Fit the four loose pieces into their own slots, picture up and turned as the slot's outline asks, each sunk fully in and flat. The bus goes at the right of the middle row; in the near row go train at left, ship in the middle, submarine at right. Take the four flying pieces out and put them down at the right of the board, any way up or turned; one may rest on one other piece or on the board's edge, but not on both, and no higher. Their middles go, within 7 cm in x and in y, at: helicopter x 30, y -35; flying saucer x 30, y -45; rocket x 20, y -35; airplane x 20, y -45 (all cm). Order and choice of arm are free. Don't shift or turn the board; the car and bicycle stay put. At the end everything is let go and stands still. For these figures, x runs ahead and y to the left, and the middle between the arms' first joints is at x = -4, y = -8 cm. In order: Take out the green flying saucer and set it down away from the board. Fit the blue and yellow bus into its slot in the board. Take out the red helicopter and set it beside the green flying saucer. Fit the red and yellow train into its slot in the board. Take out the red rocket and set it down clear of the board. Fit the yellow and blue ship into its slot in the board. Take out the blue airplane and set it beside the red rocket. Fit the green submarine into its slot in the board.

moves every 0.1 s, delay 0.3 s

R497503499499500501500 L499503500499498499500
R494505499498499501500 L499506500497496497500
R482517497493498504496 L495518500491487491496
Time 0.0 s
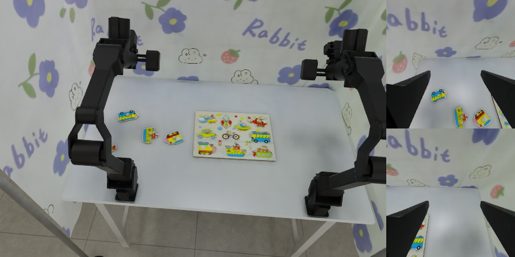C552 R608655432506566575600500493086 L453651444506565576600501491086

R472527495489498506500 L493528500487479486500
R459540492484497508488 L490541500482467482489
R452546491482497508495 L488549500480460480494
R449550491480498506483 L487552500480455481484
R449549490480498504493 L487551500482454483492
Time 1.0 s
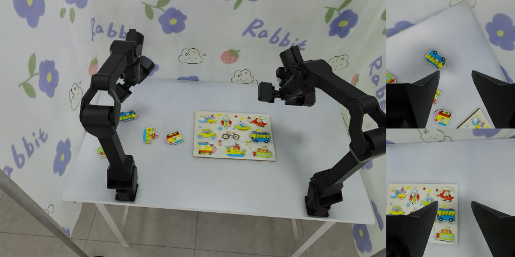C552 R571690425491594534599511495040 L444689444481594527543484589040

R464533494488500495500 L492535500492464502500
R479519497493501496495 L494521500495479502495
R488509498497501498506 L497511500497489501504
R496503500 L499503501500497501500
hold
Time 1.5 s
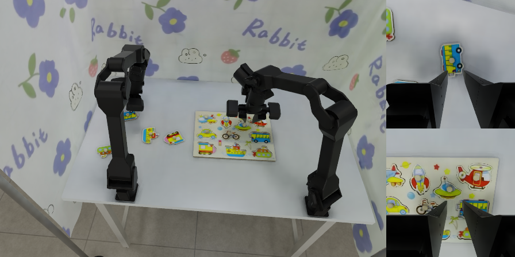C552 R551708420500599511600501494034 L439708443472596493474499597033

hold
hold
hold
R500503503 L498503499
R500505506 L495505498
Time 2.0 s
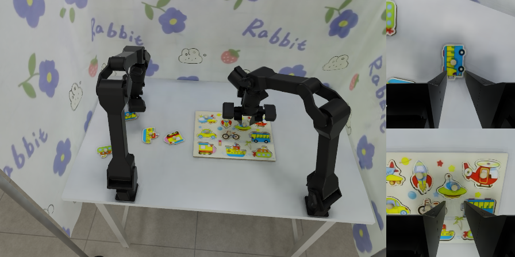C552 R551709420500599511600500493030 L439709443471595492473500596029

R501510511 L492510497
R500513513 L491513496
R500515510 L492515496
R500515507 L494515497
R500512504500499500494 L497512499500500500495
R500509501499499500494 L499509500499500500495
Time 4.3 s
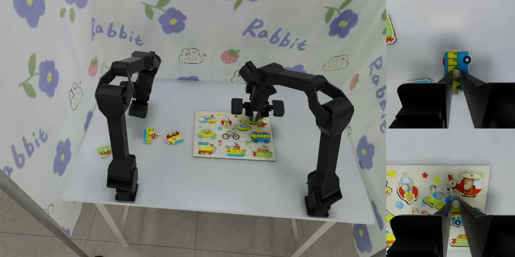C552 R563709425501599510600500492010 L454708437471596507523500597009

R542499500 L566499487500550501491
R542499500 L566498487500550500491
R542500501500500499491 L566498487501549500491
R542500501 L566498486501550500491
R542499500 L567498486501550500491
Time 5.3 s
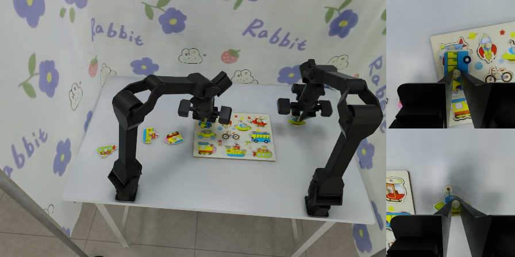C552 R606709425501600510600500492010 L520708424512595527592500460009

R537507501 L566498485501550500491
R528511501 L562500485501547500491
R519513501 L557504486502544500491
R508511501 L542508490501533500491
R503509500 L529510493501522500491
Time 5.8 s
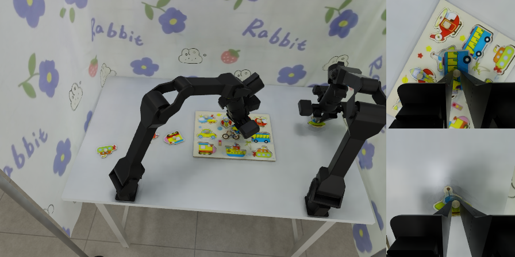C552 R624712425501599510600500492010 L553708416528596509529500404009

R501504500 L514509498500510500491
L506506500500504499491
L501502500
hold
hold
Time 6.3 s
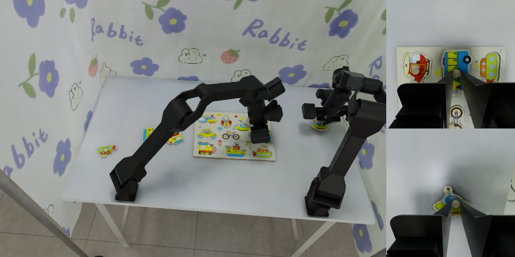C552 R626716425501599510600500492010 L565713413529596498494500400009

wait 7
R499501500 L501501500
R499502500 L500503501
R499504500 L500505501
R499506500 L500508500
R499506500 L500508500500501500491
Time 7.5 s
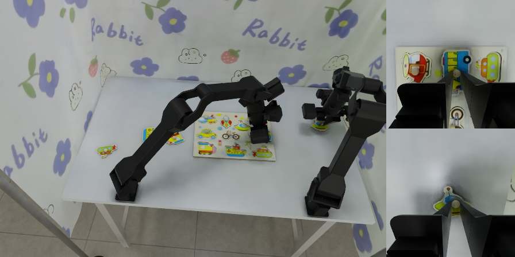C552 R626716425501599510600500492010 L565713413530595499494500400009

R499506500 L500508500
R500504500 L500506500
R500503499 L500505500
R500502499 L500503500
L499502500
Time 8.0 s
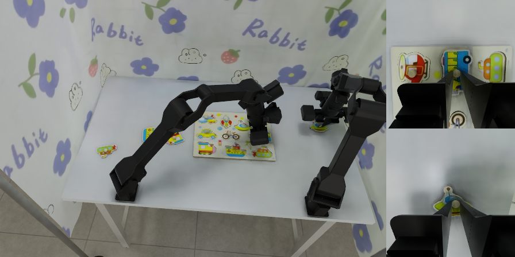C552 R626719425501599510600500493010 L566716413530595498494500400009

hold
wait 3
R500499500500499500522 L500499500500500501522
R500496500500499500522 L500497499500500501522
R500490500500500500519 L500491500500500500520
R499485501 L500487500
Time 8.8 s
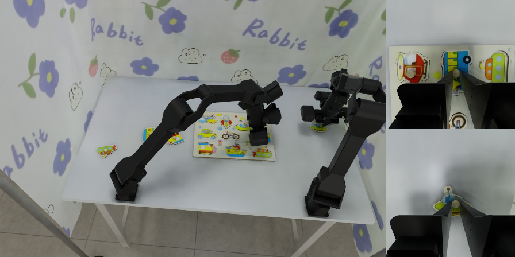C552 R626719425501599511600500493012 L566717413530595498494500400011

R498479501 L497481500501501500500
R496475500 L495477500
R486479500 L480482501502505502500
R476486501 L467489502503508503500
R464494502 L450497502504512505500
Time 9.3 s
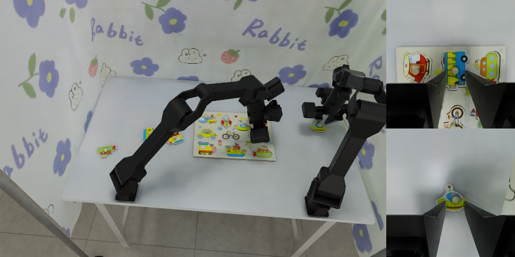C552 R625711425501600510600500493030 L564710413529596498493500400030

R458497501 L440500502505514506500
R454499501499500501500 L435501503505516506500
R453499501 L435501504504517506500
R453499501 L434501503503516506500
R453500501 L434501503503516506500
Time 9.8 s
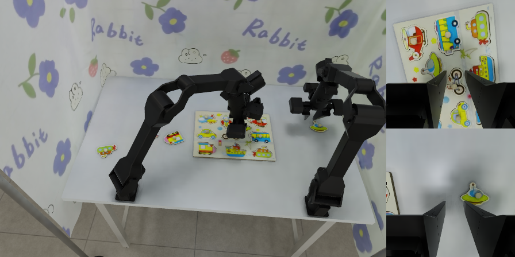C552 R608708426500600510600500493030 L540707414521598499472505404030

R453499502 L434501503502516506500
R453499502 L434501502502517505500
R454500502 L434502502501517505500
R454501501 L434503502500517505500
R461502500 L444504502499514503500
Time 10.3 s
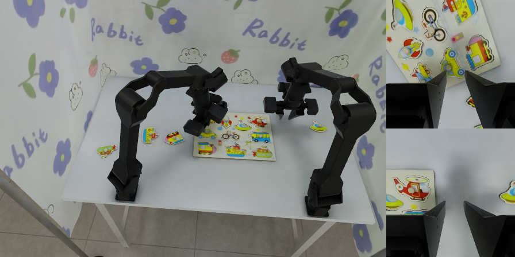C552 R586708426500600509600500494030 L510707415512599497448504415030

R467502501 L454504502499512502500
R481502501 L473504501500507501500
R490501501 L486502500500504501500
R497501501 L495501500
R498499501
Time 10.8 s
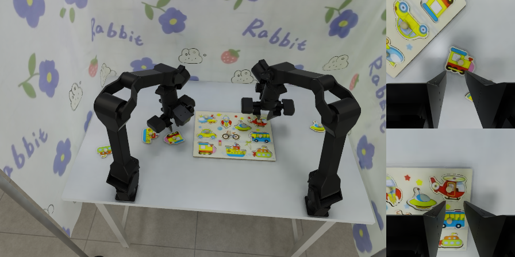C552 R566710426501600510600500494030 L481709416506600493427500431031

hold
hold
hold
hold
R500502503 L502502498
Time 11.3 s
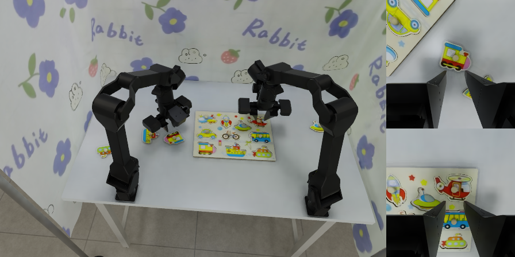C552 R566710427501600510600500493030 L480709416506600493427499432031

R501505505 L504505496
R501510508 L506510492
R501513510 L508513490
R500513509 L507515492
R500514506 L505515495
R500511503500500501494 L502512497500499500494
R501509500500500501494 L501509499500500499494
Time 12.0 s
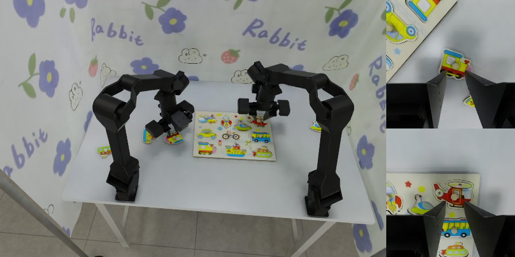C552 R566715430501600510600500493030 L483714413506600493427500432031

R500504500500500501473 L500505500500500500473
R500502500500500500481 L500502500500500500479
R500500500500500500489 L500500500500500500488
R500500500500500500491 L500500499499500500491
R500501499500500500491 L500500500500500500491
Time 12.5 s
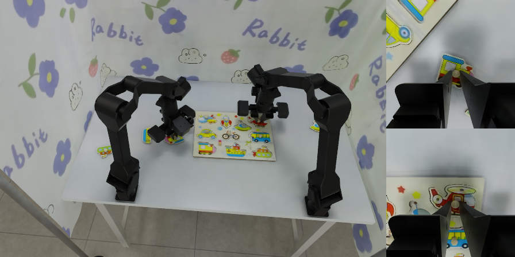C552 R566718431500599510600500493011 L484718412506600493427500432011

R500500500500500500491 L500500500500500500491
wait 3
R500495500 L500494499
R500489499 L500488499
R502482500 L501480501500498500491
R503478500 L502476500500495500491
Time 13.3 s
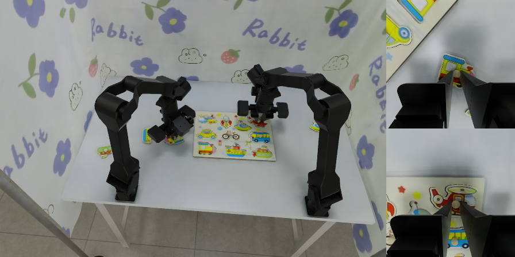C552 R566718431500600510600500493010 L484717412506600494427500432009

R511482501 L507480497500483499491
R519488500 L511487496500473499491
R530495500 L517494494500459499491
R535498500 L521497493500451499491
R538500500 L522500491499446499491
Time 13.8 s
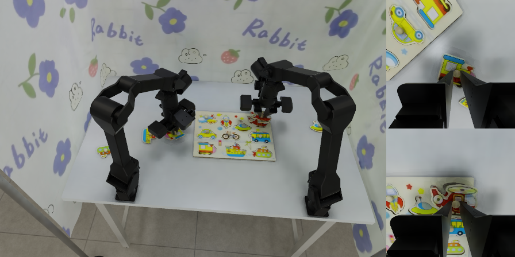C552 R569710431500599510600500493010 L485709411507600494438500422009

R539500501 L521500491499446499491
R539500501 L521499491499446499491
R539500501 L522499492499446499491
R536504500501500499491 L522500492499446499491
R534508500 L522500492499445499491
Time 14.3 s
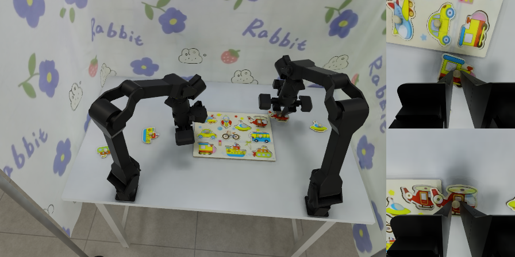C552 R589709431500600510600501493010 L496708407509600503529500404009

R525512500 L521500491499445499491
R518513501 L521500491499445499491
R507512500 L521503492499449499491
R503509500 L520507492499452499491
R500505500 L514510494499465499491
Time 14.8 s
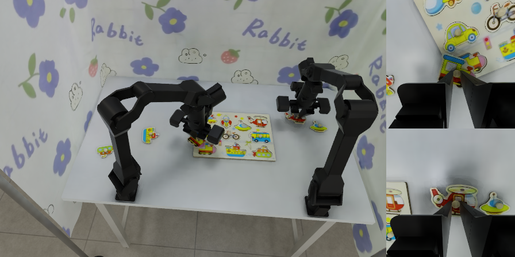C552 R603713431500599510600500493010 L507708403502600509595501469009

L509512496499476500491
L504510499500489500491
L502508500500496500491
L501504500
hold
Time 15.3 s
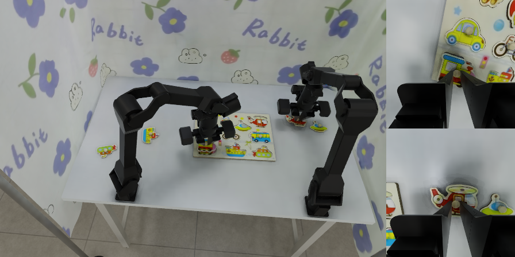C552 R604716431500599510600500493010 L513713400497600509597500524009

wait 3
R500500500 L499502500
R500502500 L500502501
R500504500 L500504501
R500506500 L500506501
R501506500 L499507500
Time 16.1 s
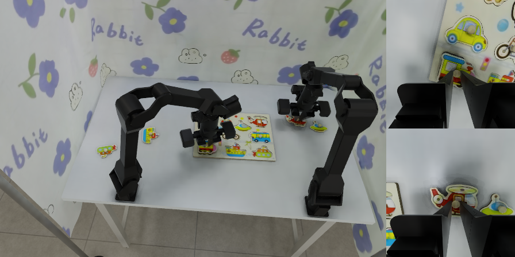C552 R604716431500599510600500493010 L513714400497600509597501524009

R500506500 L499506500
R500504500 L500505500
R500504499 L500504500
R500502499 L500502500
hold
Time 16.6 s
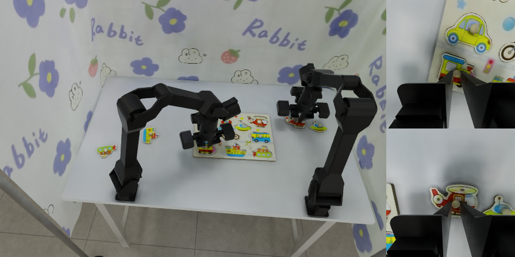C552 R604718431500599510600500493010 L513717400497600509597500524009

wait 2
R500499500500500500522 L500498500500500500522
R500497500500500500522 L500496500500500500522
R500491499500500500519 L500491500500500500520
R500486500 L500487501
R498479500 L498482501501502499500
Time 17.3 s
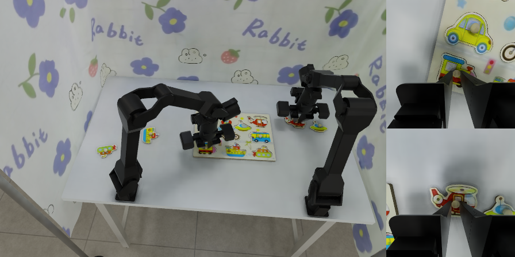C552 R604719431500599510600500493033 L513717400497600509597501524032

R495475500 L496478501500503500500
R480479499 L485482504499510500500
R466487499 L474488507499516500500
R450494498499500501500 L460496510498524501500
R442497497 L453499513499528501500
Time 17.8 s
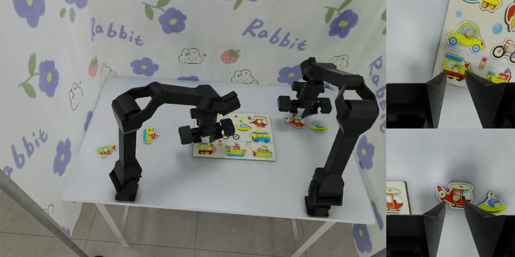C552 R601709431500599510600500493030 L510708401498600509598501519031

R436499497 L448501513499531500500
R435499497 L448500513499532500500
R435498497 L447500513500532500500
R435499497 L447500513501532500500
R436500497 L448501513502532499500
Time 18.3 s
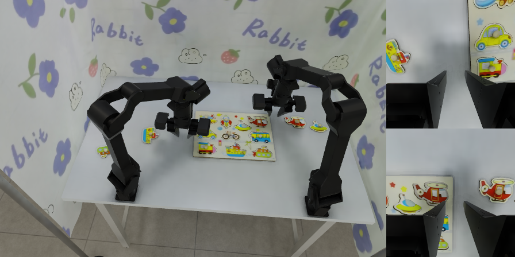C552 R572708430500600510600501493030 L487707407501600505596500471031

R436501497 L449502514503531499500
R445502497 L456503511503527499500
R455503498 L464504509503522500500
R474503499 L479503506502513500500
R486502500 L488503503501507500500
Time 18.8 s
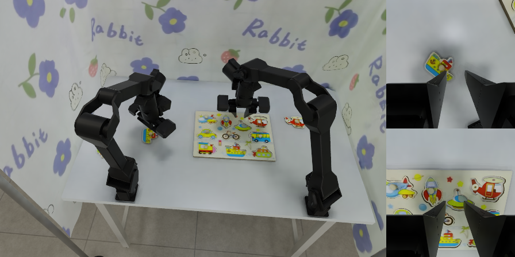C552 R541709428500599510600500493030 L462708413506600505567500426031

R496501501 L496502500
hold
hold
hold
hold
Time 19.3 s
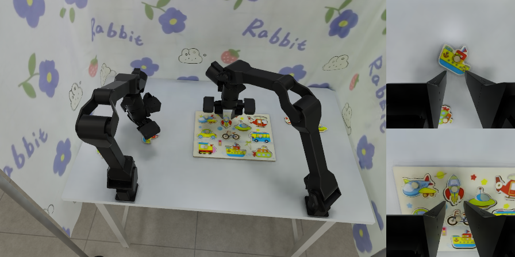C552 R534710428501599510600500493030 L456709415507600506557500418031

R500502502 L503502501
R500505505 L505505503
R501509509 L508510504
R501513511 L509513505
R501514509 L508515504
R500514507 L506515503
R499512503500500501494 L503512501500500500494
